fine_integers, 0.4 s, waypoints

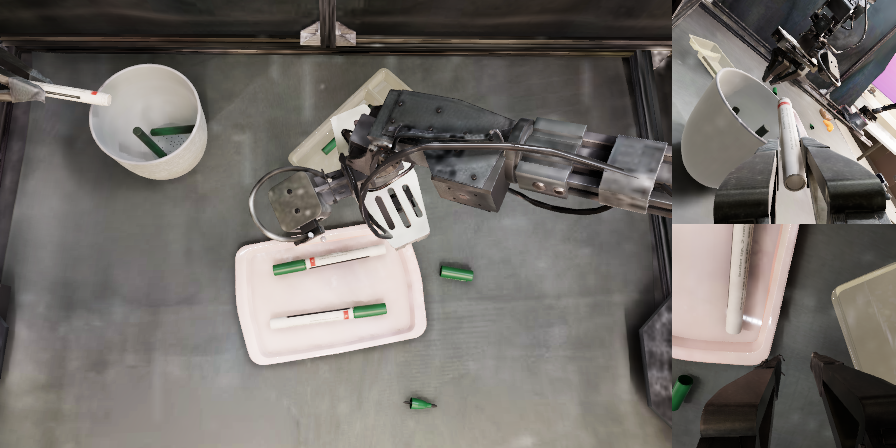R 190 -58 60, 0 0 -100, 91 41 0, 17. L 286 309 142, -17 -99 0, -69 12 71, 13. Camera -3 -5 703, 25 -1 -97, 1 -100 1
18987,-5759,6023,17096,26348,15,1706,28563,30913,14177,14174,-7264,4718,1260

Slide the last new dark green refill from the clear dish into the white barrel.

29066,-2813,6506,12661,28845,160,1701,28575,30911,14187,14177,-7276,4711,0
